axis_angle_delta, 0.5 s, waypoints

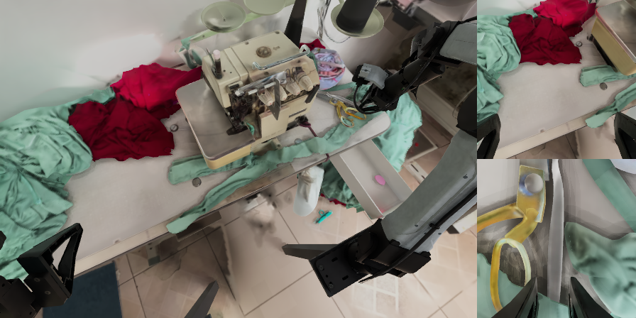R 337 -501 23, 24 17 -96, 61 -79 1, 28. L 257 241 271, 71 -26 -65, -33 -94 1, 98. Camera 141 6 548, 34 -15 -93, -42 -91 -1

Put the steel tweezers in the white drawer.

right position: 0.0 0.2 -1.3; rotation: 0.35 0.89 -0.30 1.4; gripper: 2.7
left position: 0.0 0.0 0.0; rotation: 0.09 0.76 0.65 0.2
